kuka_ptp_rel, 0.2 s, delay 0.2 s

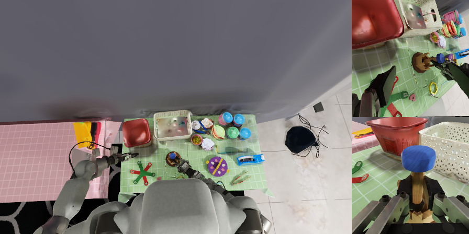R joints -75 67 -12 72 9 27 -3, 326 23 84, 69 65 -32, 69 -73 0, 18. L joints 88 -32 -26 -96 -72 37 31, 330 252 219, 33 -70 -63, -20 -70 68, 74. Camera 69 -4 1486, 36 0 -93, -4 -100 -1

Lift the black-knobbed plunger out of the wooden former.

R: PTP_REL {A1 -1.46, A2 -1.71, A3 0.55, A4 5.07, A5 0.39, A6 -2.69, A7 0.63}
R: GRIP(0.0)
L: PTP_REL {A1 -3.64, A2 -0.31, A3 3.22, A4 2.35, A5 -0.48, A6 2.32, A7 2.36}
L: GRIP(73.7)
